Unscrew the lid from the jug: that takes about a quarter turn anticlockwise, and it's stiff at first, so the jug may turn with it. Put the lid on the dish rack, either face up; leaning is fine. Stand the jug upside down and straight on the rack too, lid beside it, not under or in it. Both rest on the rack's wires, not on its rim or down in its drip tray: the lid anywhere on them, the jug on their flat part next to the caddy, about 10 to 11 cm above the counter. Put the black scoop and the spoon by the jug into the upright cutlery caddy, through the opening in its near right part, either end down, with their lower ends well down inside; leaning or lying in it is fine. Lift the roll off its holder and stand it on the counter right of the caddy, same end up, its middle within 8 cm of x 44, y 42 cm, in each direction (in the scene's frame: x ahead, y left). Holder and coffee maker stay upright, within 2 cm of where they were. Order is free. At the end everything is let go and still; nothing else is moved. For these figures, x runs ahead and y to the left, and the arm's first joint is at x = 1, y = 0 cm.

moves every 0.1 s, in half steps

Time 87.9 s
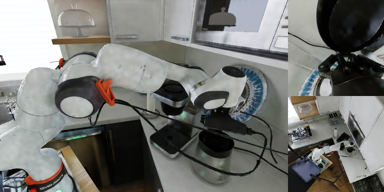C526 R581614391514595529407502538030e456531348

R466504515507484503490
R468504515507486503490
R469504513507488505490
R471504512507490505490
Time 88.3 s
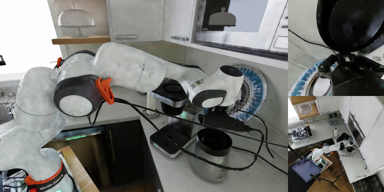C526 R579614394511595530405502530030e455530348

R473504512507492505490
R475502512507492503490
R479502507507494503490
R482502503507498503490
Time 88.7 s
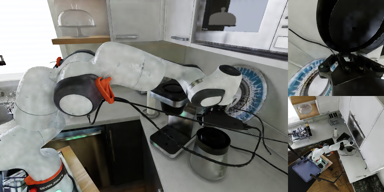C526 R577614395509595530403502525030e455529348

R486502500508500503490
R488502498508502503490
R488502498508502503490
R490502497507502503490
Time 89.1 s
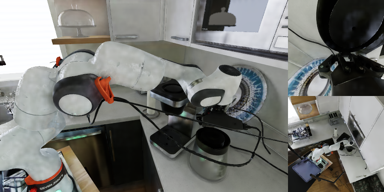C526 R576614395509595531403502525030e455529348

R490504499507502503490
R490504499507502503490
R490504499507502503490
R490504499507502503490
R490504499507502503490
R490504499507502503490
R493504497
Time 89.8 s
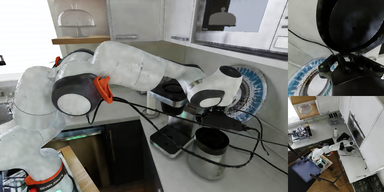C526 R575614396508594533403500525030e455529348

R497504496
R499502496
R499502494
R499502494
R499502494
R501502494
R501502494
R501502496
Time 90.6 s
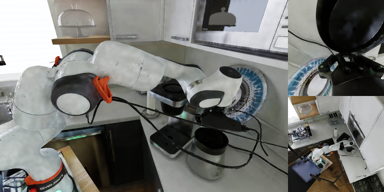C526 R575614396508594534403499525030e454529347

R501502496
R501502496
R501502496500502500540
R501502496500502500540
R501502496500500500540
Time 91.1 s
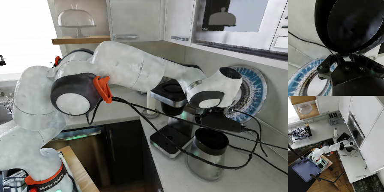C526 R575615396508594534403499525039e454529347

R503498495500500498540
R506496497500500498540
R508494497500500498532
R508494497500500498524
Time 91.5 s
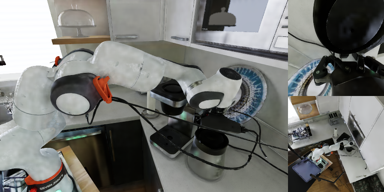C526 R574615396507594534403498525077e454529347

R508494497500500498515
R508494497500500498507
R508494497
R508494497
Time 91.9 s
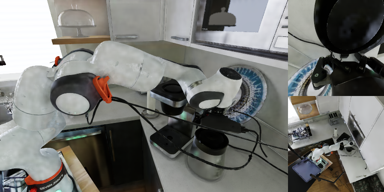C526 R574615396507594534403498525088e454529347

R508494499
R506496499
R506498501
R506498501
R505500503
R504468497500510498500
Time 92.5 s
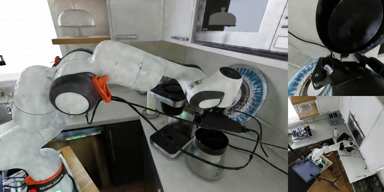C526 R574614395508594533403499525088e454528347

R503436492500518498500
R501414478500530500500
R495406468500538500500
R487432453500544502500
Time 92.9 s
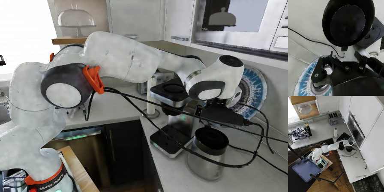C526 R576602392514593533407501537088e449524348

R481462442500550502500
R479492440500550502500
R484508446502546500500
R485512456502540500500
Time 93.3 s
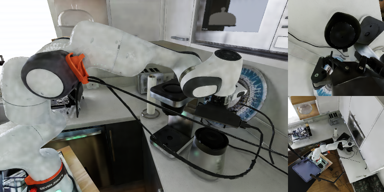C526 R574598383520593530417500556088e443519349

R488512473502530500500
R491508479500526500500
R493506483500522498500
R496504484500522498500
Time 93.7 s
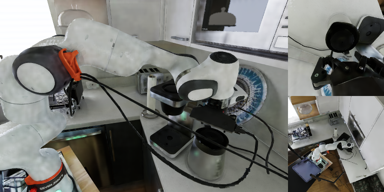C526 R573599379523593528424500565088e440517349

R496504484502520498500
R496504484502520498500
R496504484502520498500
R496504486500518500500
